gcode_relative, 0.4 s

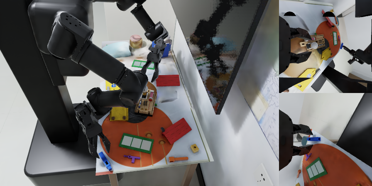R 58 -340 51, 25 -44 -87, 87 49 0, 47. L 340 112 120, -35 -59 -73, -86 50 0, 56. Camera 194 -895 1032, 7 70 -71, 100 -9 0

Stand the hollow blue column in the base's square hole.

T1 G91 G1 X4.9 Y-8.8 Z-17.7 A0.0 B0.0 C0.0 S48.2
T2 G91 G1 X0.0 Y0.0 Z0.0 A0.0 B0.0 C0.0 S56.6
